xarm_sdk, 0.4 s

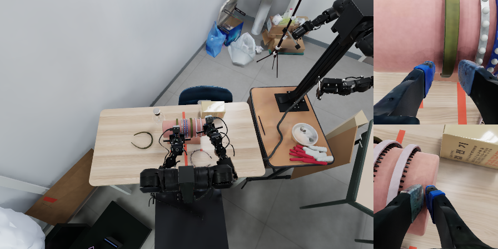R 393 -148 208, 78 15 -61, 19 -98 0, 2. L 344 43 188, 76 1 -65, 0 -100 -1, 24. Camera -179 3 1316, 46 -2 -89, -6 -100 -1
right.set_servo_cartesian([393.5, -148.2, 207.5, 179.6, -52.3, 11.2])
right.set_gripper_position(17)
left.set_servo_cartesian([343.7, 42.8, 187.8, -179.1, -49.7, -0.4])
left.set_gripper_position(221)

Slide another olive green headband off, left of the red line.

right.set_servo_cartesian([390.0, -147.5, 201.8, 180.0, -51.0, 11.0])
right.set_gripper_position(18)
left.set_servo_cartesian([350.8, 40.7, 187.3, -179.6, -49.7, -0.3])
left.set_gripper_position(216)
